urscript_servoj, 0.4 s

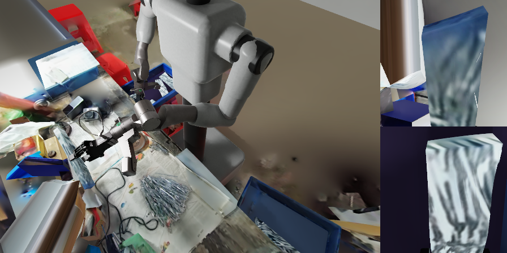R joints -37 53 -24 -89 -120 -22 15, 116 -388 -122, 21 -1 -98, 2 100 0, 47. L joints 0 -9 23 -112 -82 -6 43, 524 27 296, 92 -24 -30, 31 0 95, 32. Camera 468 500 892, -40 -45 -80, -75 66 0
servoj([-0.6479, 0.9271, -0.4106, -1.5503, -2.0932, -0.3815, 0.2605]) # right
rq_move(83) # right
servoj([-0.0047, -0.1506, 0.4043, -1.9501, -1.4284, -0.1103, 0.7506]) # left
rq_move(139) # left

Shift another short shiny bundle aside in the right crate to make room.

servoj([-0.8535, 1.0639, -0.2926, -1.7551, -1.9797, -0.3512, 0.3409]) # right
rq_move(77) # right
rq_move(255) # left
